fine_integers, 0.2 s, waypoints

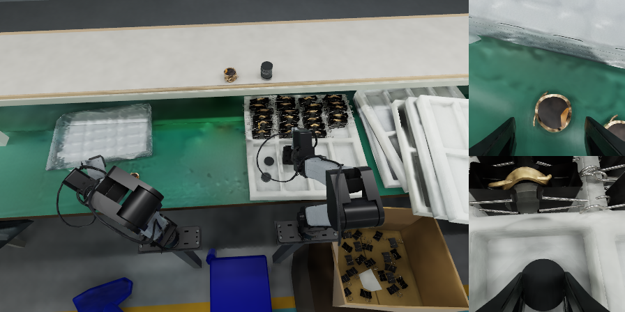R 299 -231 36, 63 -6 -77, -9 -100 1, 34. L 222 463 50, 64 26 -72, 37 -93 0, 60. Camera -190 24 918, 48 -3 -88, -6 -100 0
29914,-23130,3650,29203,-1298,10428,3384,22210,46292,4985,-27435,-5266,-10972,5975

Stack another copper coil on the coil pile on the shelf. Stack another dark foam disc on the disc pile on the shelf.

30085,-22799,8823,29296,-1201,10376,2876,22328,45966,4480,-27610,-5143,-11063,5831
